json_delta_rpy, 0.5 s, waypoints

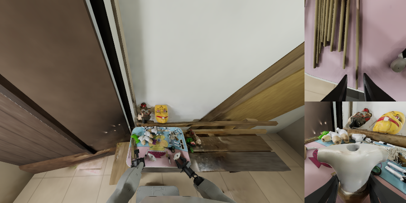R 354 -160 54, 78 63 -4, 63 -78 -1, 44. L 323 186 20, 24 12 -96, 27 -96 -5, 25. Base. Camera 156 60 957, 72 0 -70, 0 -100 0

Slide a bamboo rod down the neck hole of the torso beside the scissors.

{"right": {"position": {"x": 0.0, "y": 0.1, "z": 0.1}, "rotation": {"roll": 0.0, "pitch": 0.0, "yaw": 0.1}, "grip": 0.41}, "left": {"position": {"x": -0.7, "y": -4.2, "z": -6.5}, "rotation": {"roll": 0.0, "pitch": -0.1, "yaw": -0.5}, "grip": 0.27}, "base": {"forward": -0.1, "left": 0.0, "turn_left": 0.0}}
